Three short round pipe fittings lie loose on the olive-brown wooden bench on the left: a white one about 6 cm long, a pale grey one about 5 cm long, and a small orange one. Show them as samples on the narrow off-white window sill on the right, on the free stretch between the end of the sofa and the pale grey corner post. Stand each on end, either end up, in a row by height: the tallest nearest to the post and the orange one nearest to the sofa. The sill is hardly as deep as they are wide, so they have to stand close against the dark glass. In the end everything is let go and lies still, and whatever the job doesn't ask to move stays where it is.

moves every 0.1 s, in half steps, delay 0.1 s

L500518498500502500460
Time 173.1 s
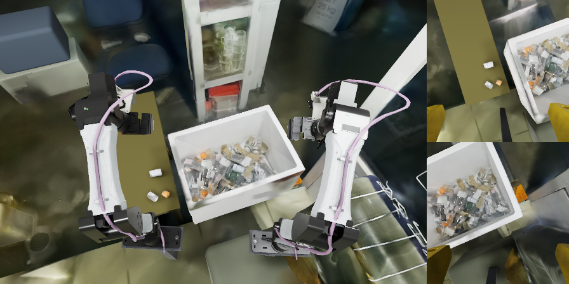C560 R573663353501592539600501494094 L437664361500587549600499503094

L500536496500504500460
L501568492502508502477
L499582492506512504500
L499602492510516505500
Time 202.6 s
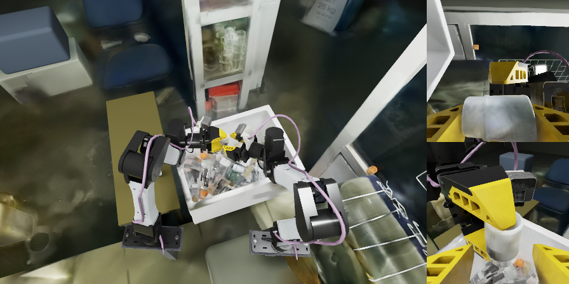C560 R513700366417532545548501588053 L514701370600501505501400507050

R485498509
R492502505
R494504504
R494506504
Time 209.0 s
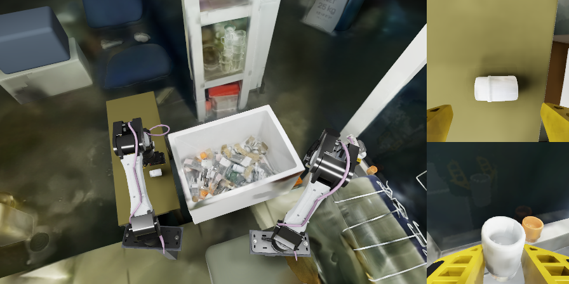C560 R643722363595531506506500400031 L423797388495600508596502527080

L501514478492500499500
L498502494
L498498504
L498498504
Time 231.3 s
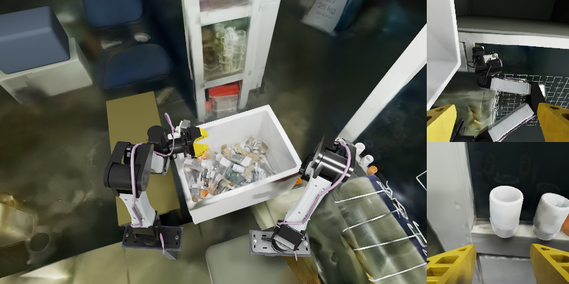C560 R635728370587530539542494409049 L497701369597503524500401512074

R472454494508496495500
R484462499508498497500
R492468499508500497500
R496468502508500497500
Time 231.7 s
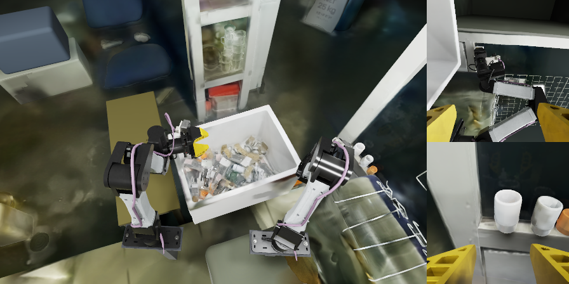C560 R632726369587530540544494410049 L497701369597503524500401512074

R496472502506500496500
R496472502506500496500
R496472502506500496500
R498476502506500496500
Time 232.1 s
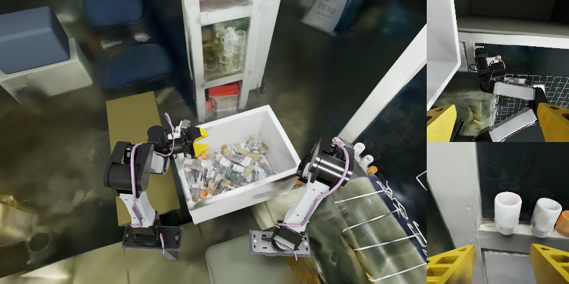C560 R632724369587528541544495410049 L497701369597503524500401512074

R500486500
hold
hold
hold
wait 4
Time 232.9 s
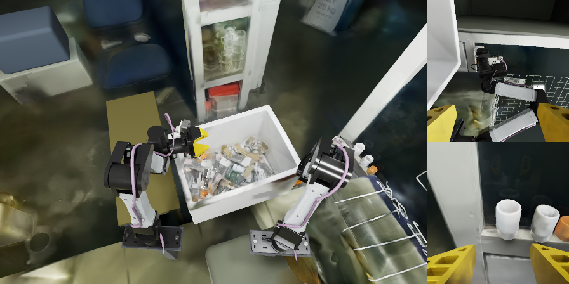C560 R631722369587527542544496410049 L497701369597503524500401512074

hold
hold
hold
hold
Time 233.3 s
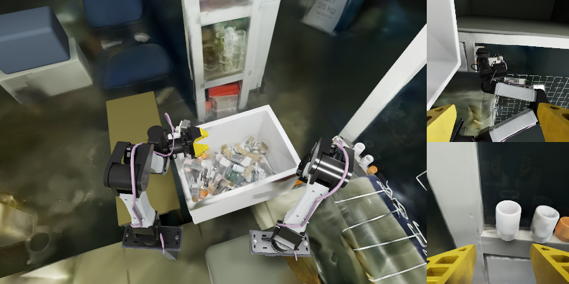C560 R632722369587527542544496410049 L497701369597503524500401512074

hold
hold
hold
hold
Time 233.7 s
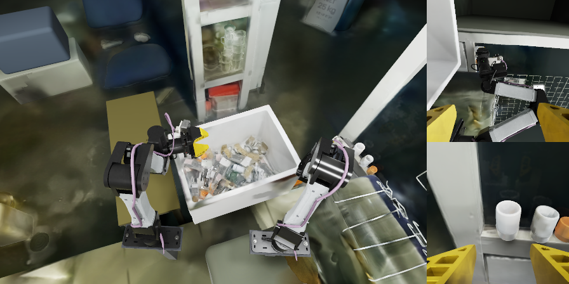C560 R632722369587527542544496410049 L497701369597503524500401512074

done
